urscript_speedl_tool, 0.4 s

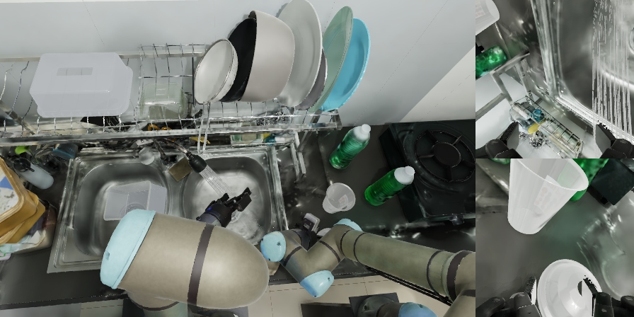R 343 993 199, 70 67 24, 64 -43 -64, 56. L 38 883 313, 47 49 74, -75 66 4, 87. Camera 1030, 4 89 45, 100 -4 0

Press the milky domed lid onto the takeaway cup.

speedl(in_tool([0.000, 0.000, 0.020, 0.00, 0.00, 0.00]), a=5) # right
rq_move(93) # right
speedl(in_tool([0.000, 0.000, 0.000, 0.00, 0.00, 0.00]), a=5) # left
rq_move(0) # left
